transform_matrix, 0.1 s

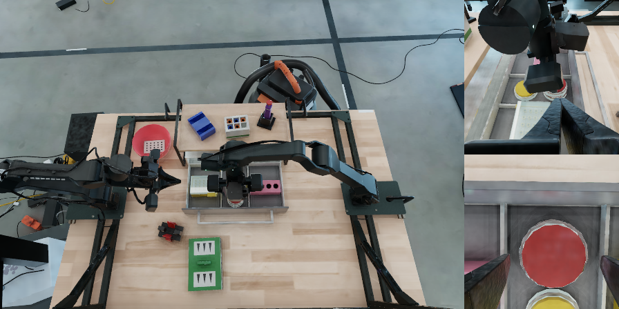R 13 -2 65, -26 0 -96, 1 100 0, 70. L 11 179 208, 5 -91 -42, -100 -5 0, 0. Camera -291 -10 1029, 43 2 -90, -2 -100 -3
right matrix: -0.965 0.006 -0.262 0.013 0.007 1.000 0.000 -0.002 0.262 -0.002 -0.965 0.065; gripper: 0.070
left matrix: 0.026 -0.999 0.047 0.011 -0.418 -0.054 -0.907 0.179 0.908 0.004 -0.418 0.208; gripper: 0.000

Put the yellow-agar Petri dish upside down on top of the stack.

right matrix: -0.982 0.017 -0.189 0.038 0.011 0.999 0.031 -0.002 0.189 0.028 -0.982 0.076
left matrix: 0.026 -0.999 0.046 0.011 -0.417 -0.053 -0.907 0.179 0.909 0.004 -0.418 0.209
